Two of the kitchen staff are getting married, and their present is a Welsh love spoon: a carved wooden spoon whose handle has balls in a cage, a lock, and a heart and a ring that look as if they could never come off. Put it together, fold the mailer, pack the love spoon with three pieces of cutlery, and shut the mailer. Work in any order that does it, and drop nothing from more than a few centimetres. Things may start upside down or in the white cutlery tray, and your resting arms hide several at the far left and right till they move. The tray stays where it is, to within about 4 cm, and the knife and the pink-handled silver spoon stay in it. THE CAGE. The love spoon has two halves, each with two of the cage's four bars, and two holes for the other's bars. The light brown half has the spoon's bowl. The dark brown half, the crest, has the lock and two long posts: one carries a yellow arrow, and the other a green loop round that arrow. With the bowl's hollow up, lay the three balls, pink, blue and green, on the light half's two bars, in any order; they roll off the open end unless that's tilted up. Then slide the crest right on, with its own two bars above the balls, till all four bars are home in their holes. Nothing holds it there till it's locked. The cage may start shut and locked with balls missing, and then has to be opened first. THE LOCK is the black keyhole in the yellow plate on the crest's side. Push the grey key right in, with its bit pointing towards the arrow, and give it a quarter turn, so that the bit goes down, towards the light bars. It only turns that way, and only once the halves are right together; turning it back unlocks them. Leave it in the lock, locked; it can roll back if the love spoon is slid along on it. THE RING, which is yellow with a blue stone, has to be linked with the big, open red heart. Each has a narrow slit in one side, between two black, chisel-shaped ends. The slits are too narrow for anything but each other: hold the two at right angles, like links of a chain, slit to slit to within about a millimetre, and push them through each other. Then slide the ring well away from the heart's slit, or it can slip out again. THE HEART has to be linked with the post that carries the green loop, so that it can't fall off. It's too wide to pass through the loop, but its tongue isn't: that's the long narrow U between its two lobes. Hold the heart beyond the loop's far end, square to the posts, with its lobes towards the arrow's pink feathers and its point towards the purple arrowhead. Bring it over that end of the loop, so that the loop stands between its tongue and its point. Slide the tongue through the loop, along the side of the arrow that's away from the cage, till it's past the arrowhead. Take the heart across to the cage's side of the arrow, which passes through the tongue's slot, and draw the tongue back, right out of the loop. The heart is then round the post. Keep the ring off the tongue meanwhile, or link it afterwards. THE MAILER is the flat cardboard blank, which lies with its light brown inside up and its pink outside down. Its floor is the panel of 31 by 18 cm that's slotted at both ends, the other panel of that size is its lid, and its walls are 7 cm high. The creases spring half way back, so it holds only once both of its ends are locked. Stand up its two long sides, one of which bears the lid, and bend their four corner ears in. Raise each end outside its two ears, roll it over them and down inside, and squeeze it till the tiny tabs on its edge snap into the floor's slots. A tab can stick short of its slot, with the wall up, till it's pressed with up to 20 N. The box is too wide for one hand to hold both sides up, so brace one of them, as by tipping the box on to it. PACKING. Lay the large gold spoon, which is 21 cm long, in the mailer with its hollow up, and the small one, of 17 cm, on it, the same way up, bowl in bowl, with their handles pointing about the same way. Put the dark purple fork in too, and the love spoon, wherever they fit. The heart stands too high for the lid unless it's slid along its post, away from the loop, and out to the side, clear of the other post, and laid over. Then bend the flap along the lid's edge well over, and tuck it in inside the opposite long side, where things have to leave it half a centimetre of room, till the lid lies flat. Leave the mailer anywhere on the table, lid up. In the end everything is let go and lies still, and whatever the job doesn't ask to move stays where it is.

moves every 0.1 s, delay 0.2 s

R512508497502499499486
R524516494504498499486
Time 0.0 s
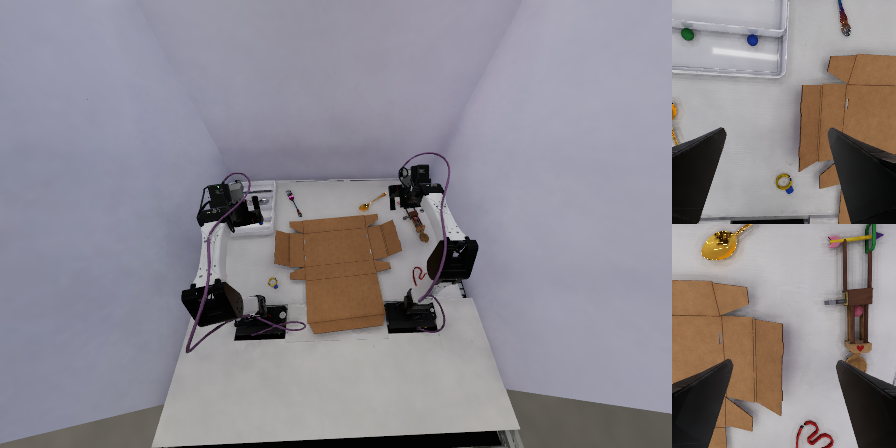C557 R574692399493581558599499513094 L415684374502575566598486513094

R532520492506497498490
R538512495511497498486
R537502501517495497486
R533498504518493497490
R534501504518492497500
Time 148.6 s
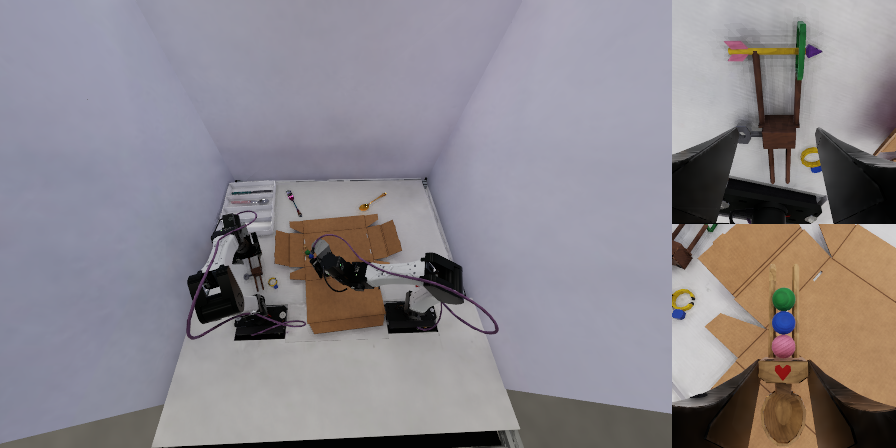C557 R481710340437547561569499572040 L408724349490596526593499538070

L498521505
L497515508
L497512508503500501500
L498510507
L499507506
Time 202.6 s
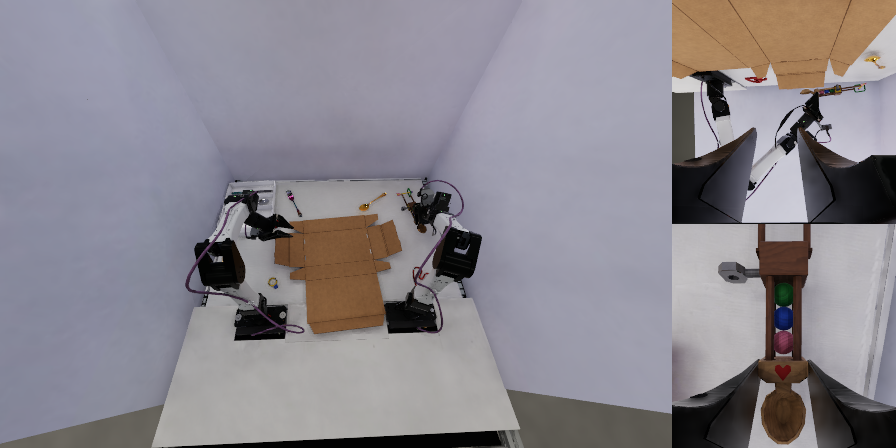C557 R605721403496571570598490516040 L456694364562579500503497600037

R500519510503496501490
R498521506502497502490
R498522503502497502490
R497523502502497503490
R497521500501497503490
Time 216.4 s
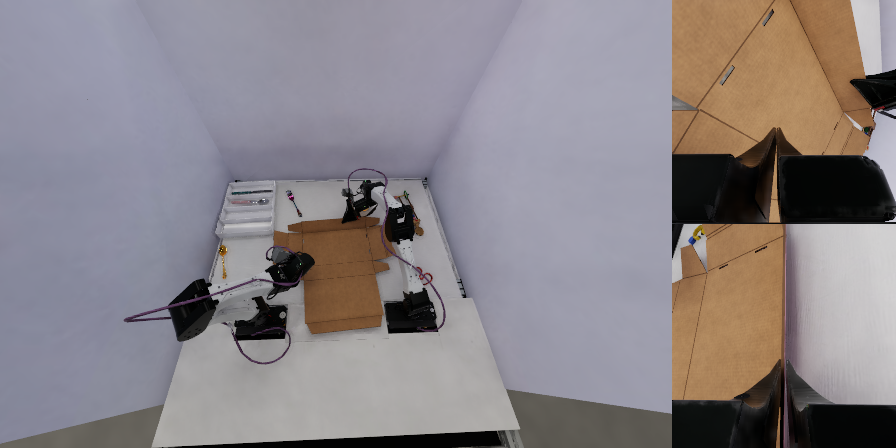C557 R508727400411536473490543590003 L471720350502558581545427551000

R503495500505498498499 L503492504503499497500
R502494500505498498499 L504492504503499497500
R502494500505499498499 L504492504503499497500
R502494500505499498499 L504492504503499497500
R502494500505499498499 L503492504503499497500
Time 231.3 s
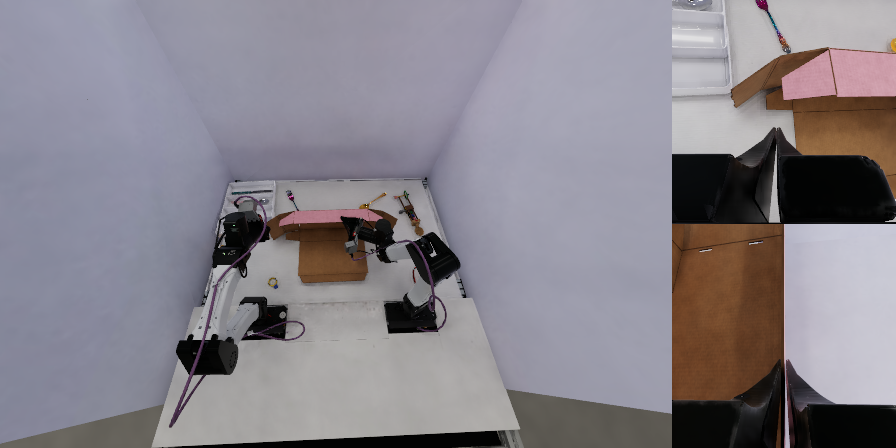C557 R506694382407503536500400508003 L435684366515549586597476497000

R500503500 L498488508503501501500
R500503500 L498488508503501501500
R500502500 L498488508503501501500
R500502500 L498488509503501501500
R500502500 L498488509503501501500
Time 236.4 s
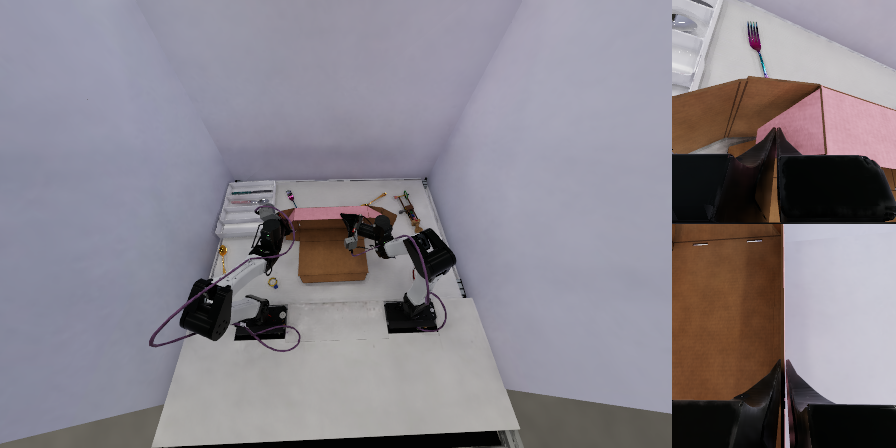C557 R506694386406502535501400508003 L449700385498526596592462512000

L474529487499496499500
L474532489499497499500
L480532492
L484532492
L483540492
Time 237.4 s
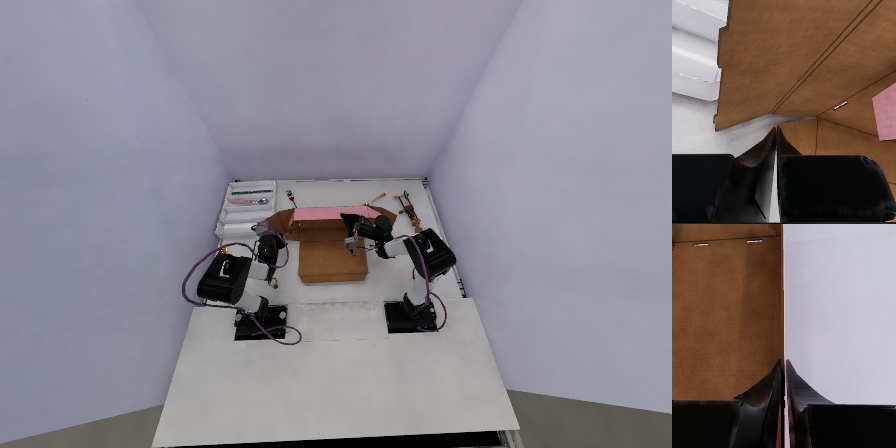C557 R506694386406502535501400508003 L436724381493530595590462518000

L509520500504501500500
L525504502506501499500
L533484504506500499500
L533473504504499499500
L519470505503496498500
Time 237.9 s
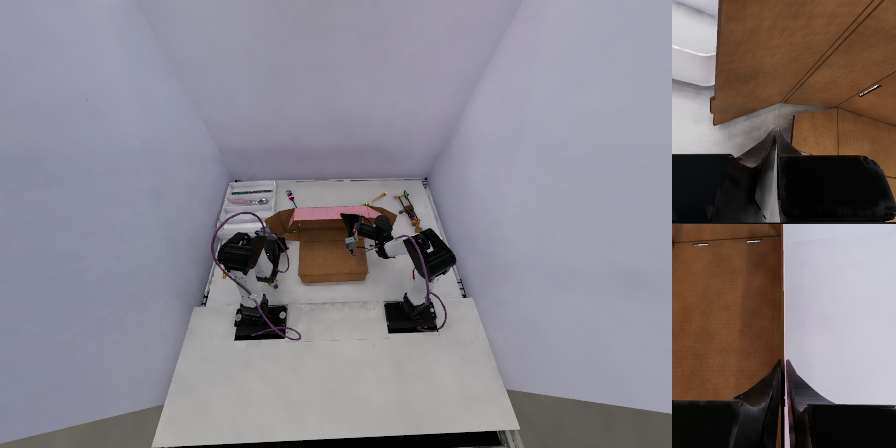C557 R506694386406502535501400508003 L439735382497530595591462515000

L515472498500495498500
L514484490495495499500
L499494479493496501500
L482495473494496501500
L473503475494496501500
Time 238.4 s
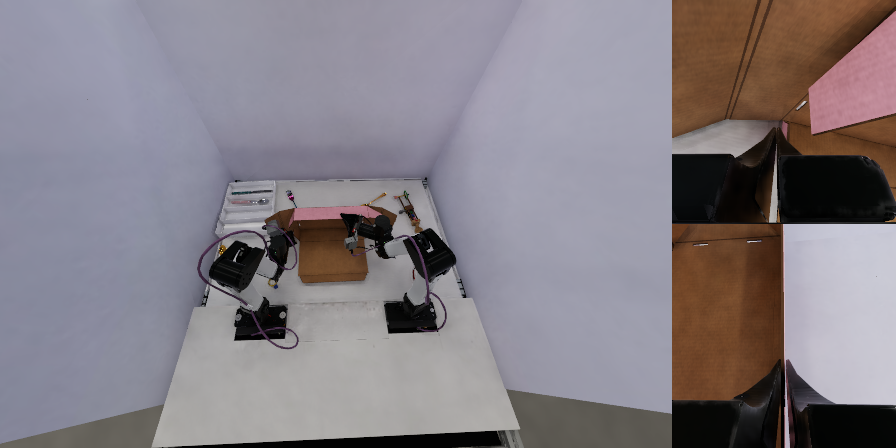C557 R506694386406502535501400508003 L449721384499521598591460510000

L466515475493502506514
L468521479493510511508
L470523482495517515510
L476518485498523517500
L485513488500528517509
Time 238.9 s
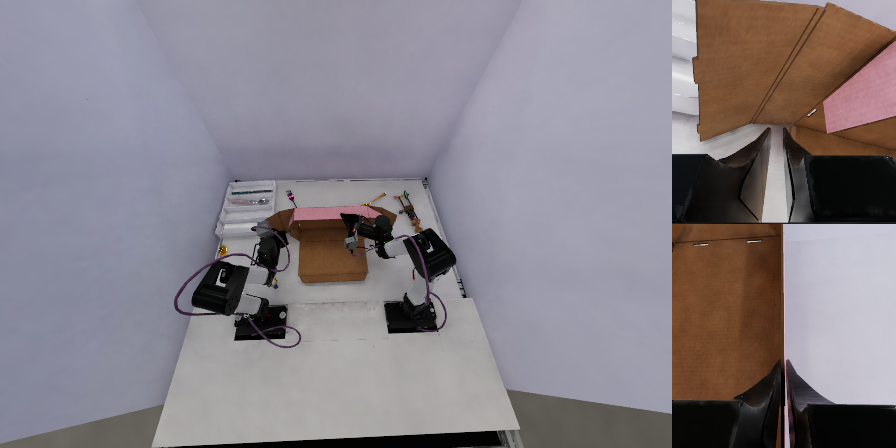C557 R506694386406502535501400508003 L438716380496519598592462511009

L490509491502531518507
L493509491503532518511
L495507492504533517507
L494502495505533517511
L493497498507533517507
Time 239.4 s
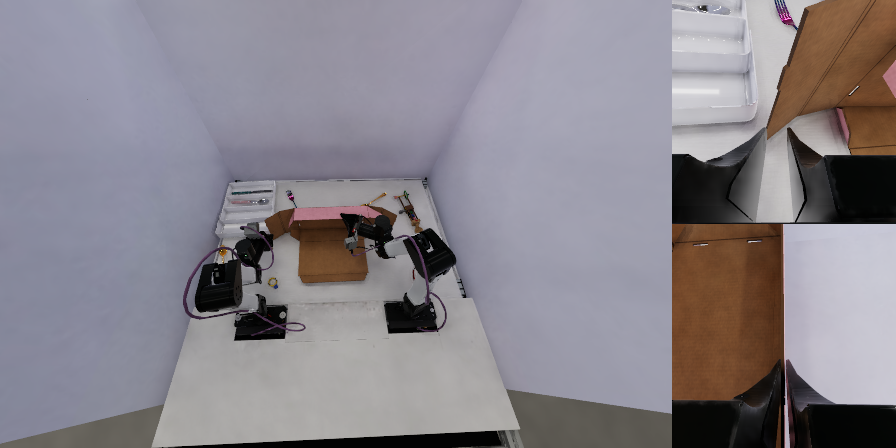C557 R506694386406502535501400508003 L425719378515521597597480489020

L492501501503533514508
L494509502499532510500
L500514499495526505500
L509517499493521501500
L517518499492516499500
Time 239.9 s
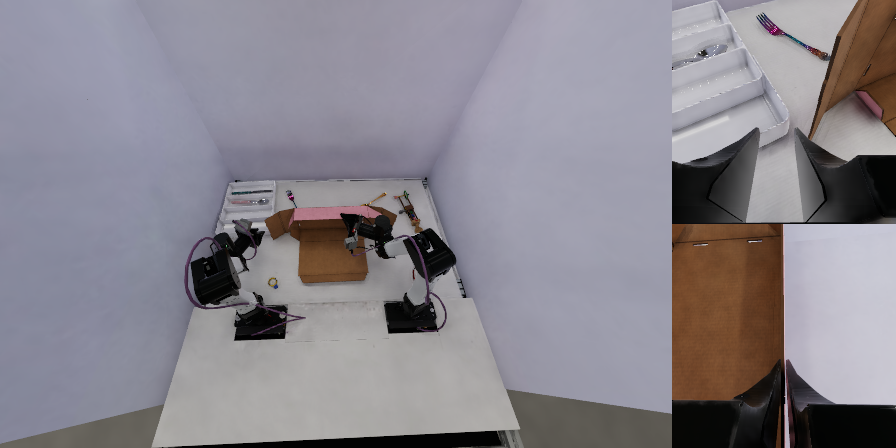C557 R506694386406502535501400508003 L415715382540517590591503459031

L516516503492513497500
L514514504492510497500
L514513503492508497500
L514512501492507497500
L514512501492507496500
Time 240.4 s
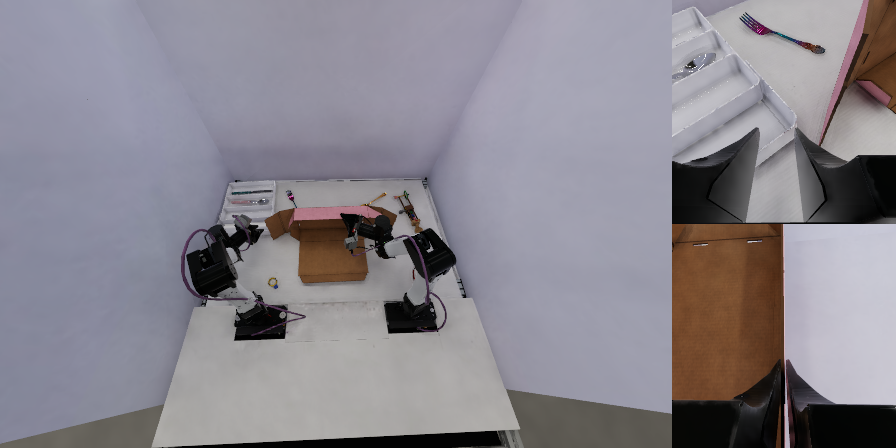C557 R506694386406502535501400508003 L414716386551521583584506447031

L513513501492506496500
L512513501492506496500
L513512498493505496500
L512511495493504496500
L512511493494504496500
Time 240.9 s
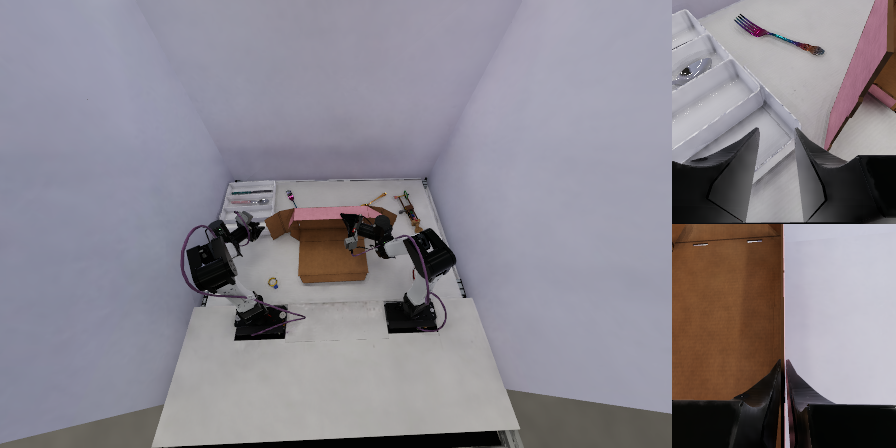C557 R506694386406502535501400508003 L415716390555522581582506443031

L512511493494504496500
L512510493494504496500
L511510493494503496500
L511510493494503496500
L511510494494503496500
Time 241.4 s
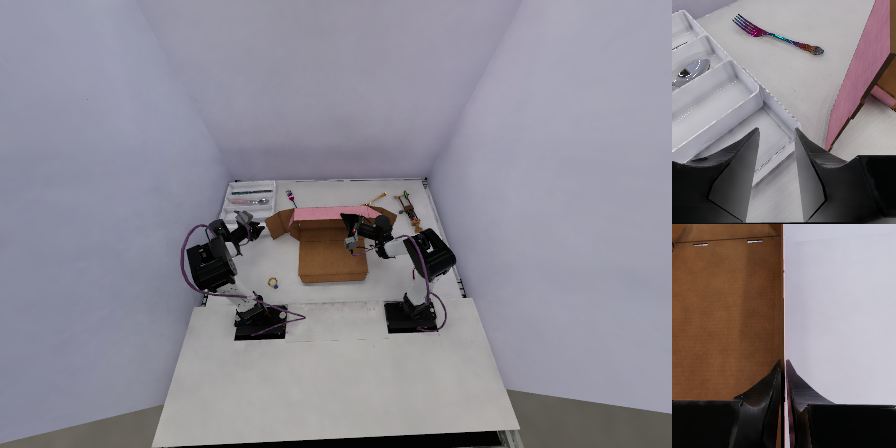C557 R506694386406502535501400508003 L415716390555522580581506442031

L511510494494503496500
L511510494494503496500
L511510493494503496500
L511510494494503496500
L510509494494503496500
L509508494495502496500
L508508495495502497500
L507507495495502497500
L508507495495502497500
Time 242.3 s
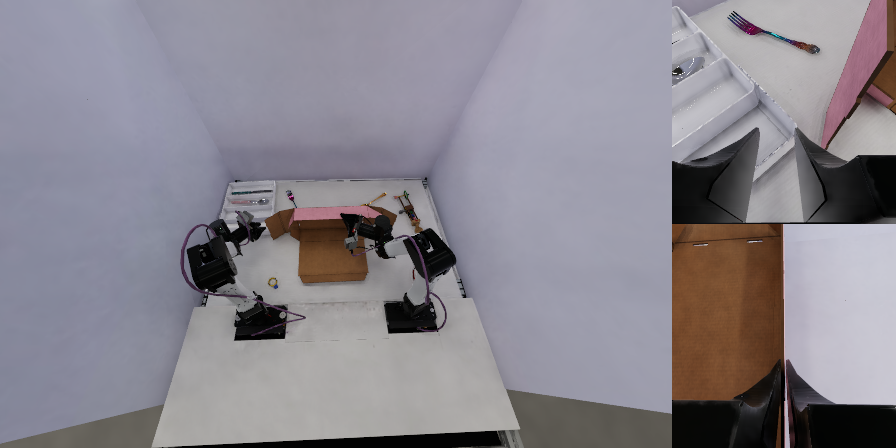C557 R506694386406502535501400508003 L416717389556523579581504441031

L507507496496502497500
L507506496496502497500
L507506496496502497500
L507505496497502497500
L507505496497502497500
L507505496497502497500
L507505496497502497500
L507505496497502497500
L506505497497502498500
L505504497497501498500
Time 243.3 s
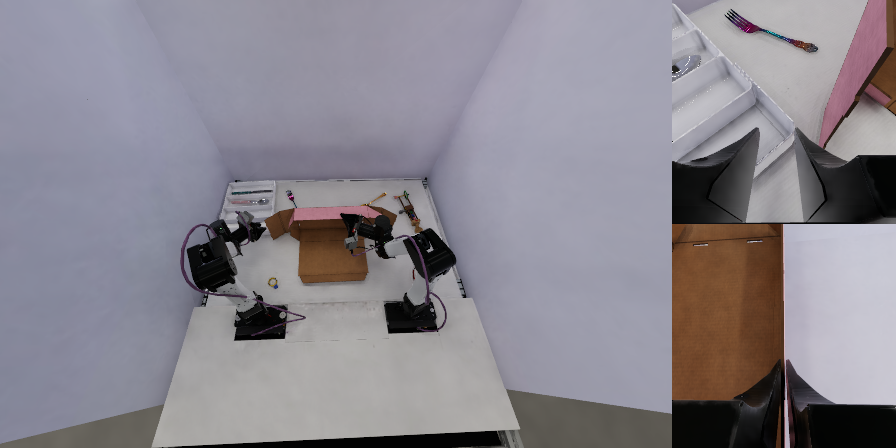C557 R506694386406502535501400508003 L416718389557524579581503441031

L503503497497500499500
L502503498
L501503498
L501502498
L500502498
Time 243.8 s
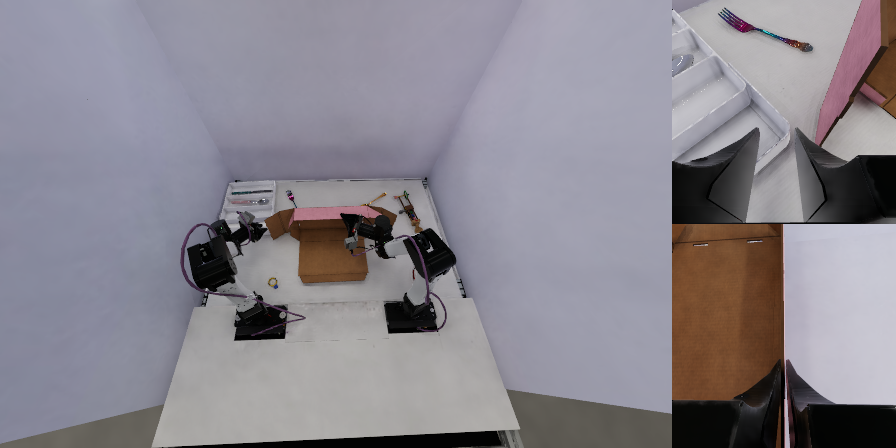C557 R506694386406502535501400508003 L418718389558524578580501440031

L500502498
L513501494499499499517
L526501489500499500517
L535501478500499500535
L533498470501497501524
L517494479502496501517
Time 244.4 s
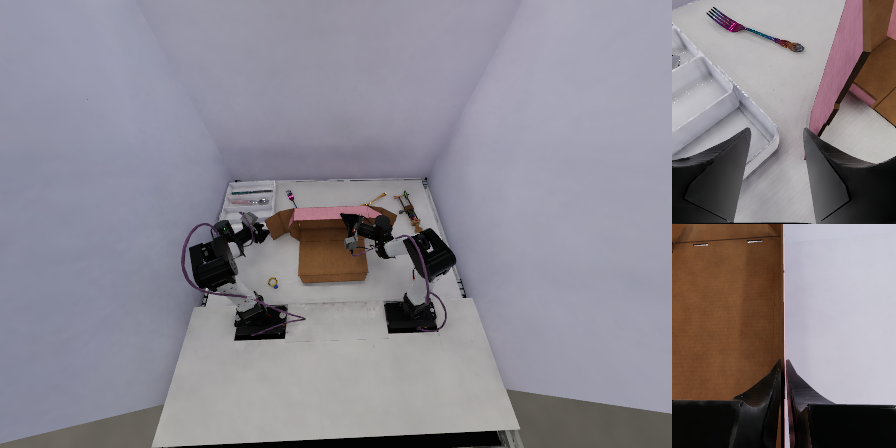C557 R506694386406502535501400508003 L423720387561524576578499438050

L518493487502495501514
L524497493501495501513
L532500495500495500514
L532499500501495500505
L527497506501494500500
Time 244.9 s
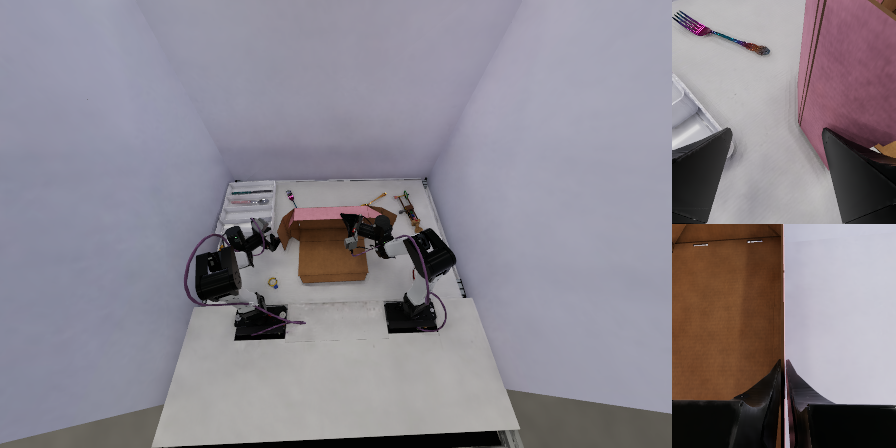C557 R506694386406502535501400508003 L435719380562524575577500436083

L526498508501494500500
L530499505500495499500
L533500502500495499500
L525500501500494499500
L520500498500495500500
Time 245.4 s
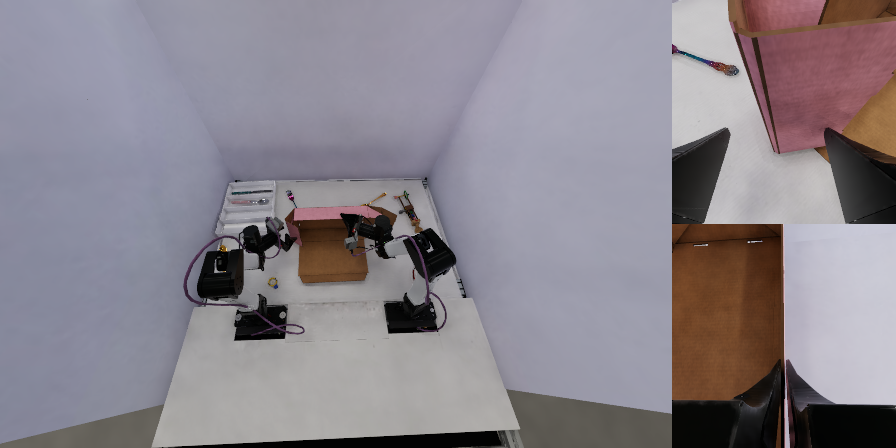C557 R506694386406502535501400508003 L451719381564525573575501434086

L514501498499496501500
L513502496499498501500
L510501495
L512501493499502500500
L514500492498503500500
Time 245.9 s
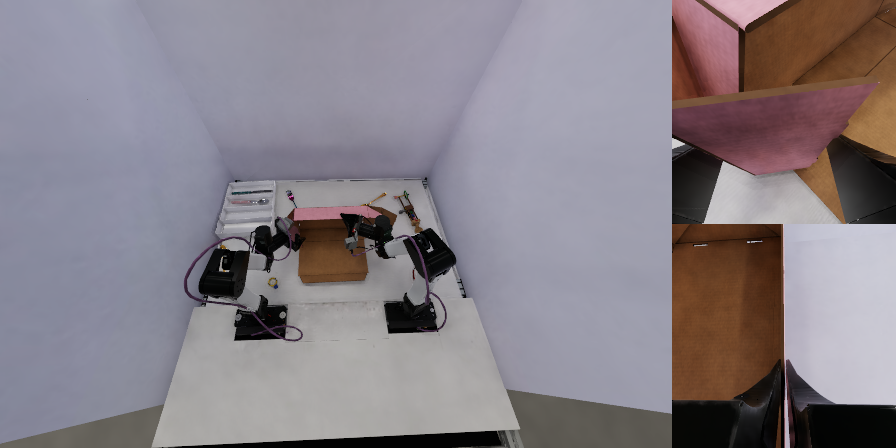C557 R506694386406502535501400508003 L459719381563526573576502435087

L516500490498504499500
L517500490498505499500
L516499490498505499500
L516499490498505499500
L517499491498506499500
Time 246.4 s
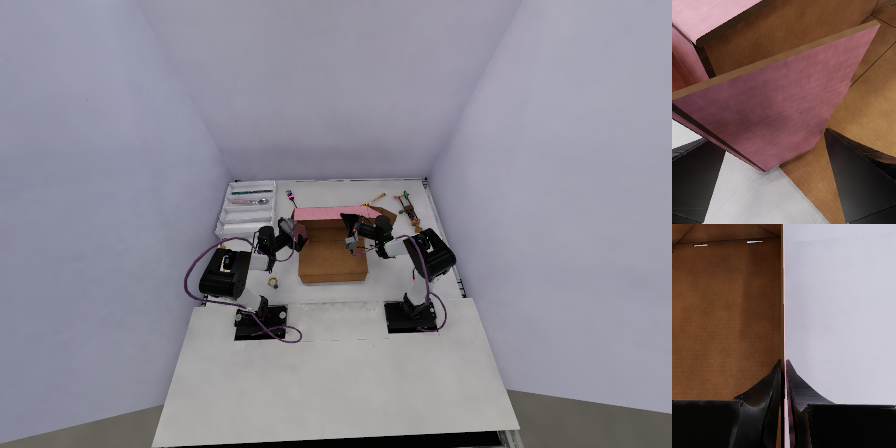C557 R506694386406502535501400508003 L462719380563526573575503434087

L514499491498505499500
L512498492498505499500
L511498493498504499500
L511498492498504499500
L511498493498504499500
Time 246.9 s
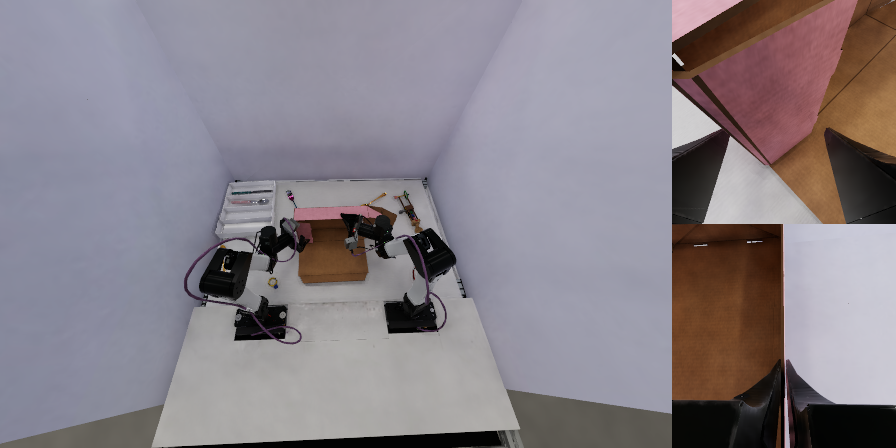C557 R506694386406502535501400509003 L464719379564527572574503433087

L510498493498505499500
L510498492498505499500
L510498492498505499500
L510498492498505499500
L511498492498505499500
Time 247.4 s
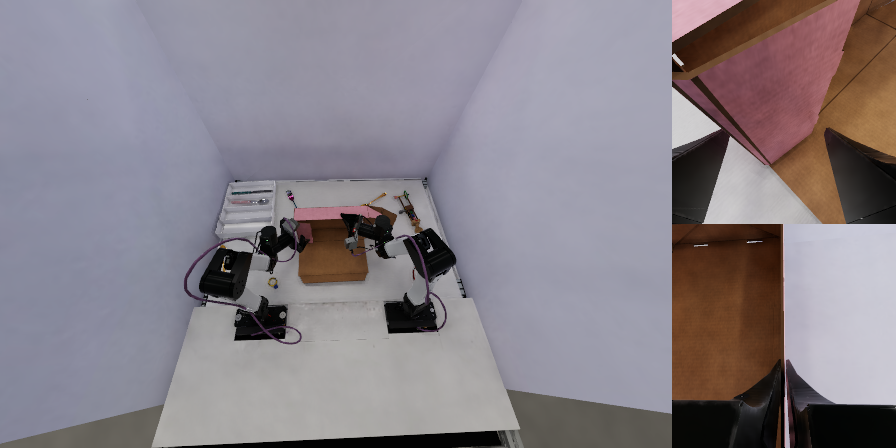C557 R506694386406502535501400509003 L464719379564527572574503433087

L511498492498505499500
L510498492498505499500
L510498493498505499500
L511498492498505499500
L510498492498505499500
L507500494498505497500
L503501495497504497500
L501501497497503496484
L500502499498500496484
L500502501499497495474
L501500502500495495485
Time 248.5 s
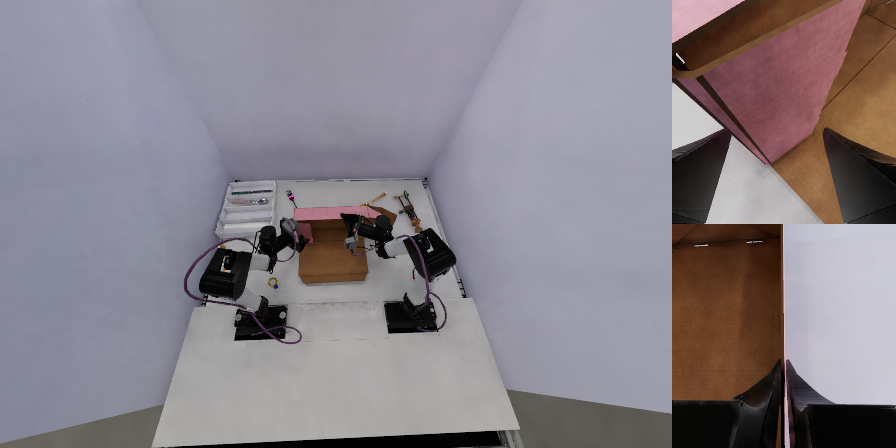C557 R506694386406502535501400509003 L463720380564527572574502433079

L501500502501490494482
L503500501501485494491
L502500501503480494487
L503499501504477493492
L501499502505475493489
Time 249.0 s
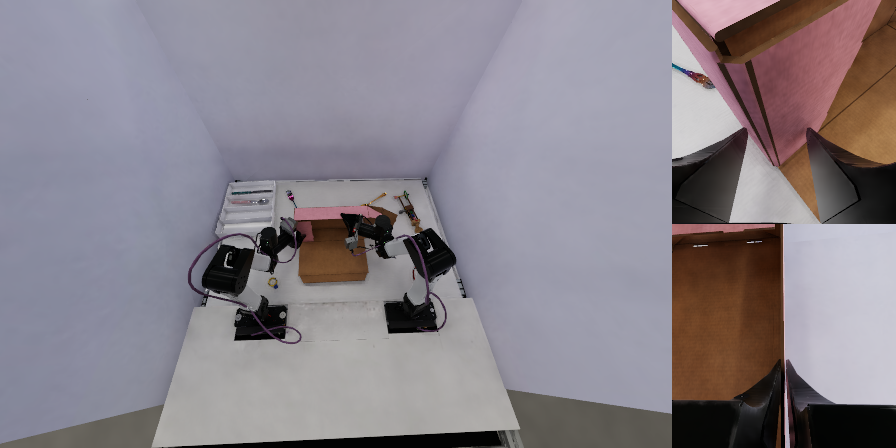C557 R506694386406502535501400509003 L462720382555524580582502443052

L501499501505474492493
L500499501505474493492
R499501500 L499498500505474493495
R498501499 L497498500505474493494
R498501499 L497498500506473493495
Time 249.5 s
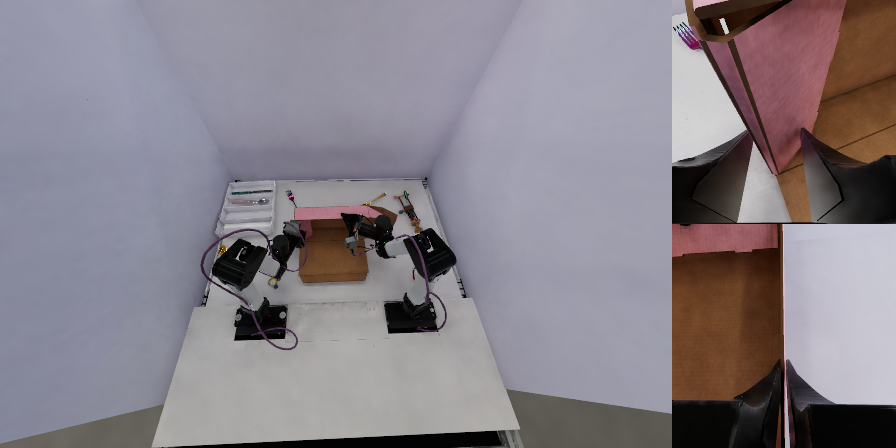C557 R506694386406502535501400509003 L461720385529517594595504470041

R498501499 L495497502506475493490
R498501499 L493497504506477494492
R498501499 L491496503504484494485
R498501499 L491496503503489495489
R498501499 L490496505502493496491
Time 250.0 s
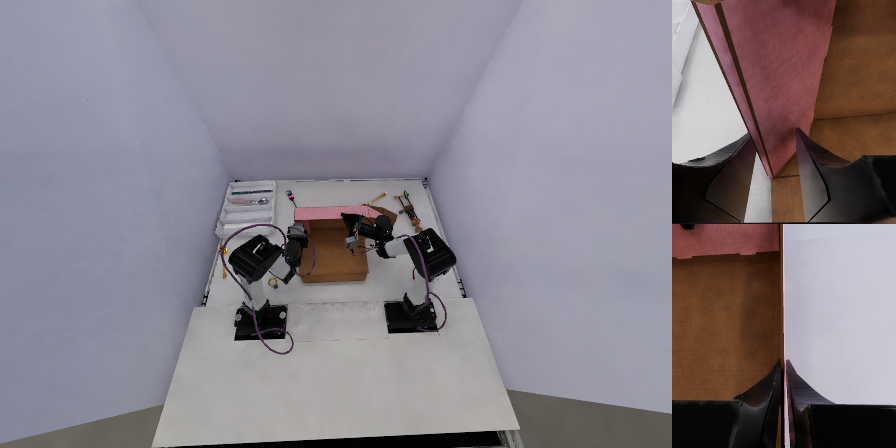C557 R506694386406502535501400509003 L460721385502510599600503498032

R498501499 L491496507502496496500
L491496511502496497515
L492496515502497497515
L492496521502497497518
L491495522502496497507
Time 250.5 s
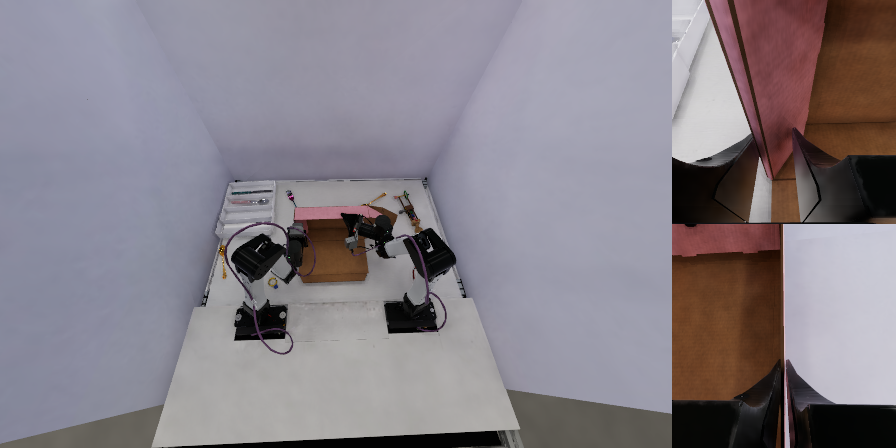C557 R506694386406502535501400508003 L460721386498509600600501501033

L490495521502495498505
L490496518501495498500
L489496516501495499500
L488496515501494499500
L487497515501494499500
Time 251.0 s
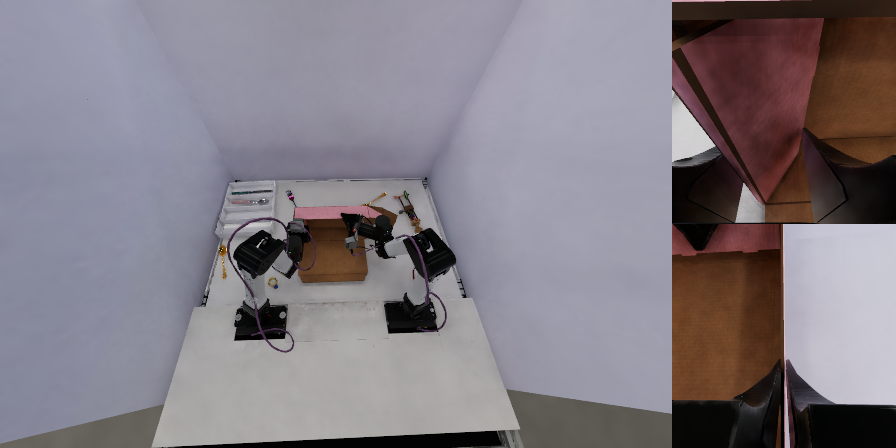C557 R506694386407502536501400508003 L461721392501509600600500499045

L486497513501494499500
L485498510501493499500
L485498508500493500500
L485498507500493500500
L485498506500493500500
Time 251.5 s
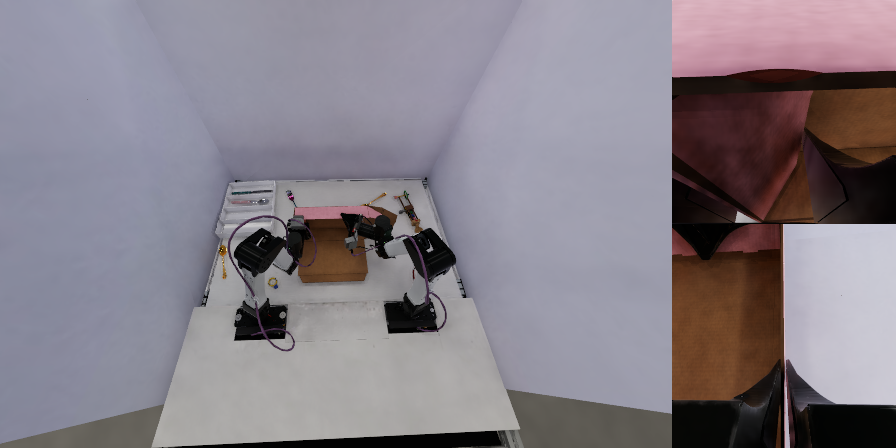C557 R506694386407502536501400508003 L461721395502508600600499498045

L485498505501493500500
L485497504501493500500
L484497503501493500460
L483497502501493499460
L485497502501494499464
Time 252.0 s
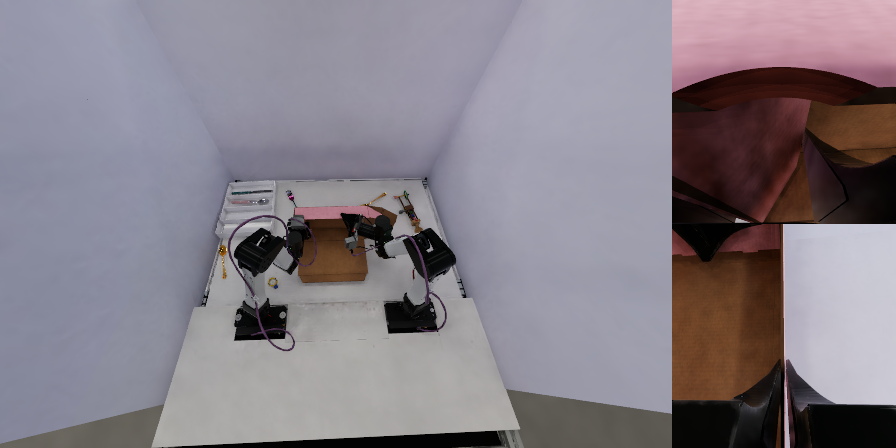C557 R506694386407502536501400508003 L461721396502509600600499499041

L495497500501498499490
L496497499501498499492
L496497499501498499492
L496497499501498499492
L496497499
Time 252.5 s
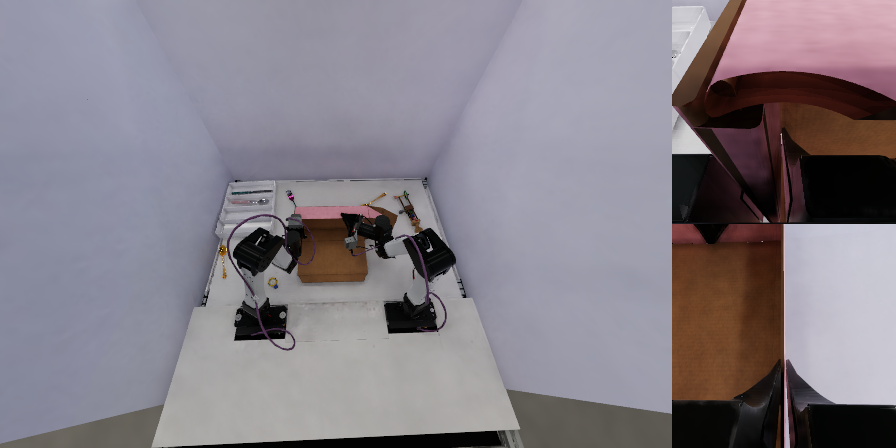C557 R506694387407502536501400508003 L457721397497509600600500503008

L496497499
L496497499
L496497499
L496497499
L497498499
L498498499
L498498499
L497498499
L498498499
L498498499
L498498499
L497498499
L498498499
L498498499
L498498499
L498498500
L498498500
L499498500
L499498499
R500500499499499500517 L499498499
R500501499499499500517 L498498500
R500500500500500500532 L498498500
R501494502505501500518
R507487491507502500512 L500499500
R513478480509502500500
R521472470508504501500
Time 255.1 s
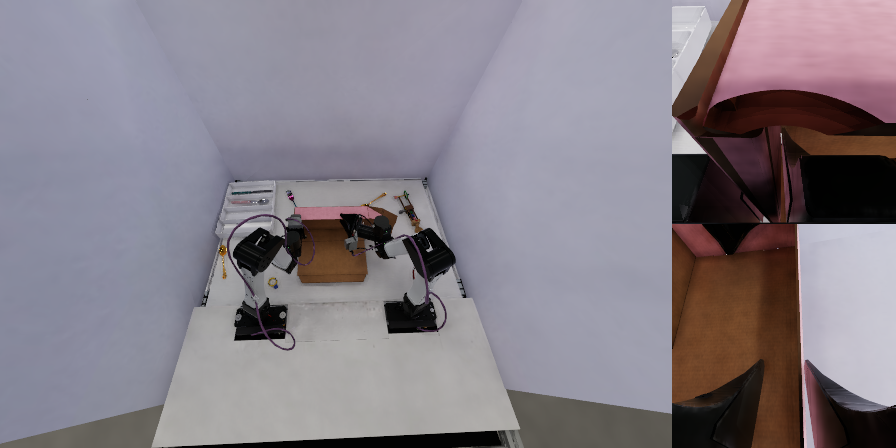C557 R505699385406506533500402517036 L457721396496509600600500504008

R527465470507506502500 L499499501500500500492
R533460482503512503500 L499500501
R537454495500516504500
R540444507500521506500 L499500497493500500492
R543444514498524506500 L499499492486500500492
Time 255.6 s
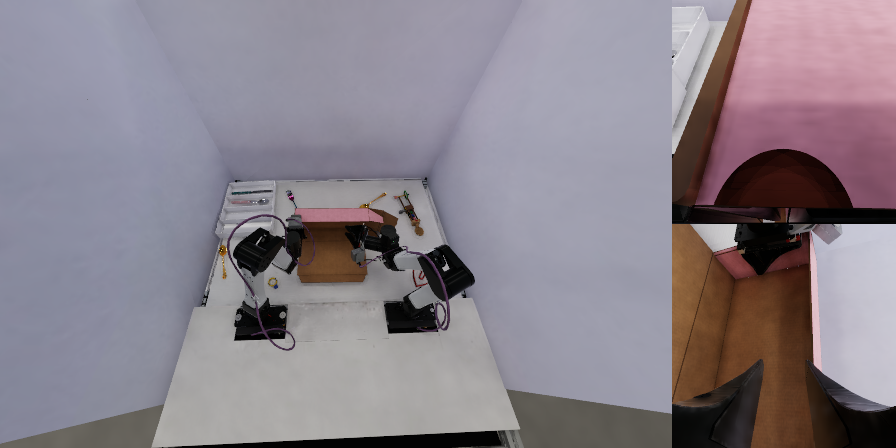C557 R511700369405513530497405531037 L457721396497508600600500503008

R548452517495526505500 L499499488480500501492
R549455519494526504500 L500501486477500501492
R549450520495526504500 L501507485474500501492
R548443520497526504500 L502512486472500500492
R547442518497526503500 L502513484472500500492
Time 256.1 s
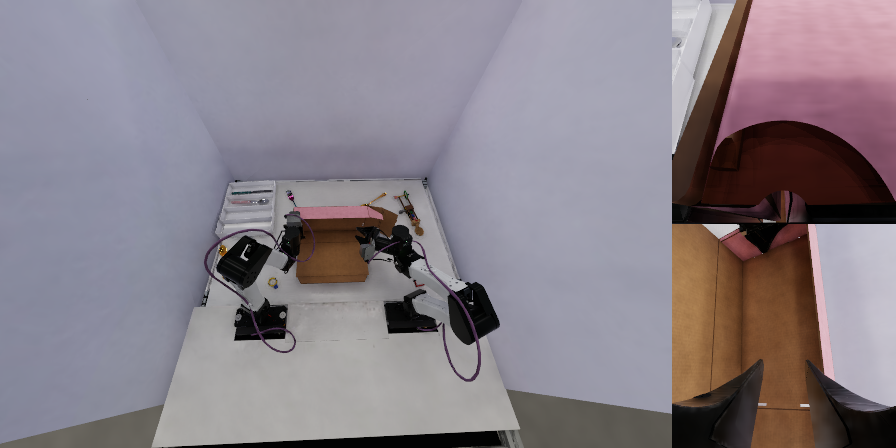C557 R523694364411520540506416554037 L456718393496522597600501504008

R548444517497525502500 L502512483472500499492
R547447517497525501500 L501512481472500499492
R547450517497524501500 L500512480472501499492
R542455517497524500500 L498513477472501500492
R539457518498523500500 L497513476472501500492
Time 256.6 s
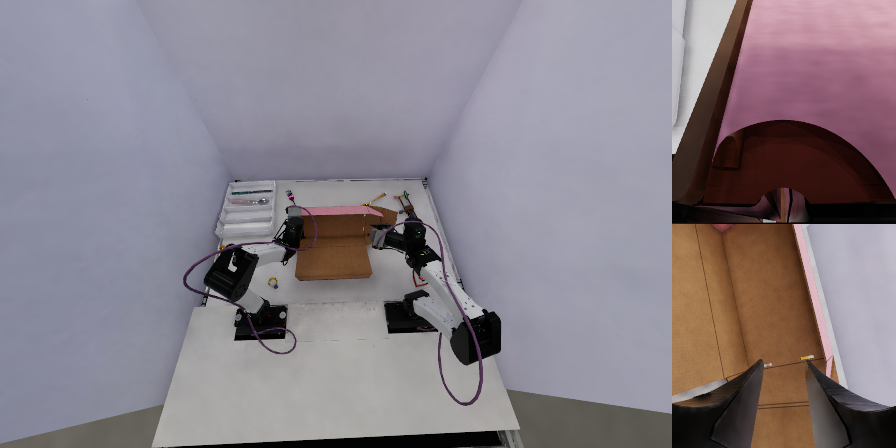C557 R535687364420531551521435573037 L457721388495549587600502505008

R534461521499523499500 L497513474471501500492
R533466525499523499500 L497513472471501500492
R530471529499523498494 L497515471470501500492
R528472531500523498494 L498517471470501500492
R525473534501523497493 L498519470470501500492
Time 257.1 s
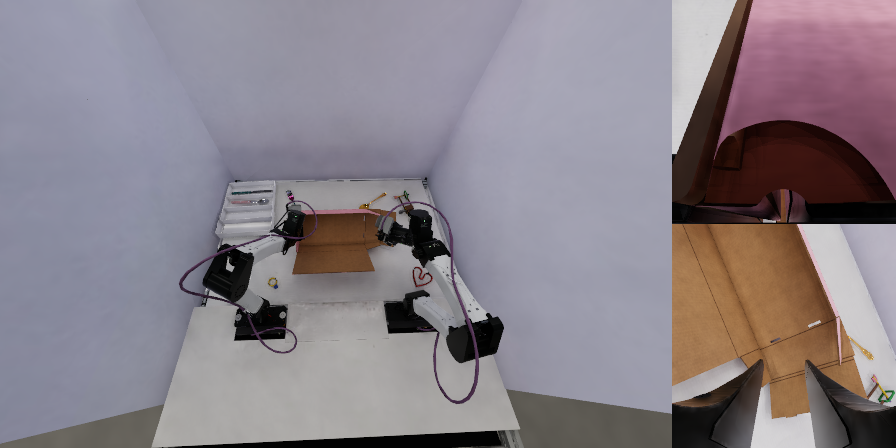C557 R542686363429546553537460584036 L456724382496571570600501505008

R523473536501523497500 L497519468470501500492
R521474537502523497495 L497519466469501500492
R519475538502522497500 L496519464469501501492
R518475539503521497494 L495519462468502501492
R517476540503520497500 L494519459468502501492
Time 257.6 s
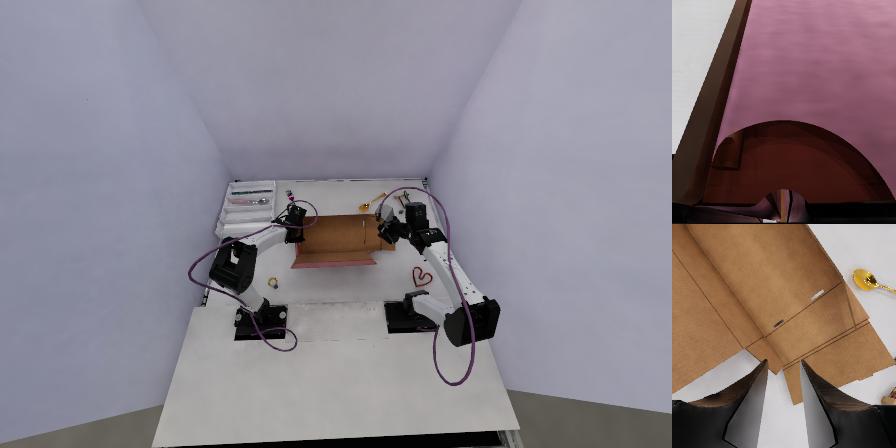C557 R546692365440562551555486582028 L457729375497588547600500505008

R517476542503519497494 L493521455466502501492
R516478541502519498500 L493522451465502501492
R516479542502518498495 L493522447464503501492
R517480542502518497500 L493523443462503501492
R517481543502518497495 L493518448468503502492
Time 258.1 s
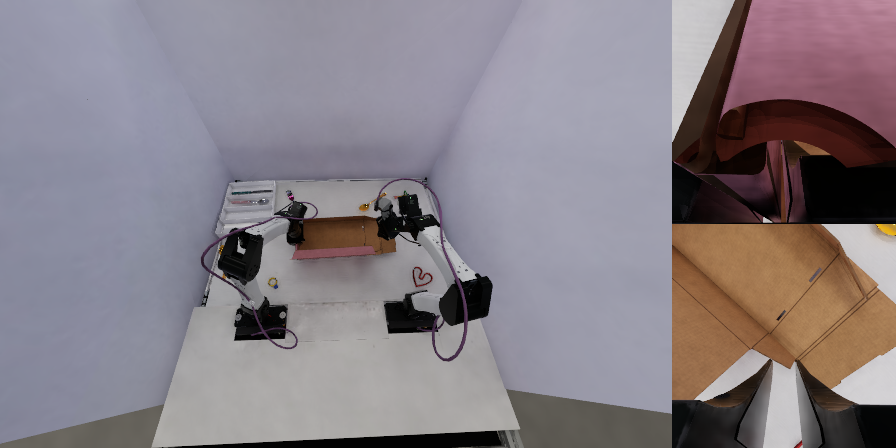C557 R547697367449575542571508570020 L457733370499597526600499506008

R517483544502518497500 L493511459475503502492
R518485544502517497495 L493504470483503502492
R520487544501517497500 L494500478488503502492
R521488545501517496500 L494499482490503502492
R520489545501516496500 L494499484491503502492
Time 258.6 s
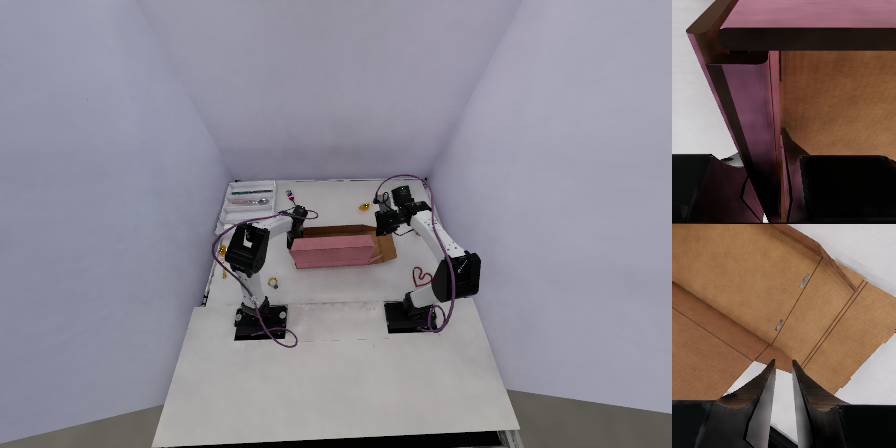C557 R546702369455584528582527551013 L457739361500600504600500506008

R519491544501516497500 L494499484491503502492
R520493543500515497500 L494499484491503502492
R519490540506511496500 L494499484491503502492
R518489540507509496495 L494499484491503502492
R517489539509507497495 L494499484491503502492
